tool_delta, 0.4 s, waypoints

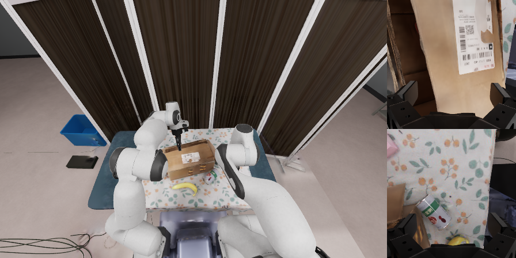R 213 827 432, 0 100 -1, 4 -1 -100, 85. L -111 916 627, 12 90 -42, 9 -43 -90, 85. Camera 1141, -1 76 66, 100 2 0

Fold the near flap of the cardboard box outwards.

L482507507492500484500
